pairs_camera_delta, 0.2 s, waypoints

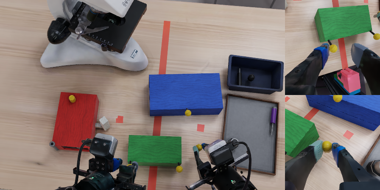R 139 130 837, -39 -49 77, 88 -43 17, 15. L -34 155 772, 44 -20 88, 90 12 -42, 32. Camera 890, 0 -35 -94

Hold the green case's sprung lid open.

R: position x=+0 y=+2 z=+0 rotation rx=-0.2 ry=-0.2 rz=+0.0 grip=-15 | L: position x=-1 y=+5 z=-1 rotation rx=-4.3 ry=-4.4 rz=+0.4 grip=+1
